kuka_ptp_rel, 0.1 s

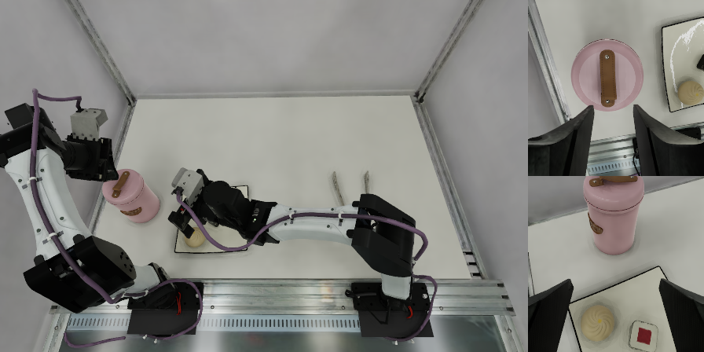R joints 71 111 77 21 3 -1, 193 240 187, 37 91 -21, 93 -38 1, 86. L joints 34 80 89 -76 22 38, 254 423 243, 49 -11 -86, -16 -99 4, 39. Camera -104 12 846, 50 3 -87, 1 -100 -3

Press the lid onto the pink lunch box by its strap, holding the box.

R: PTP_REL {A1 0.15, A2 -1.80, A3 -1.33, A4 -0.97, A5 0.43, A6 0.15}
R: GRIP(86.6)
L: PTP_REL {A1 -0.12, A2 -0.20, A3 -0.30, A4 0.23, A5 -0.12, A6 -0.08}
L: GRIP(40.3)
